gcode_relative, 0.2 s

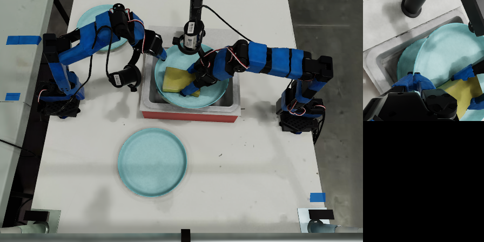R 18 -19 141, 6 65 -76, 100 -10 -1, 43. L 71 41 152, 12 -47 -87, -45 -81 37, 2. Camera -279 -17 669, 34 1 -94, 7 -100 1

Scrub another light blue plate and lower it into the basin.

T1 G91 G1 X23.3 Y-0.8 Z1.0 A0.3 B0.0 C-2.2 S40.9
T2 G91 G1 X0.5 Y0.9 Z-1.4 A0.1 B0.0 C0.8 S0.0
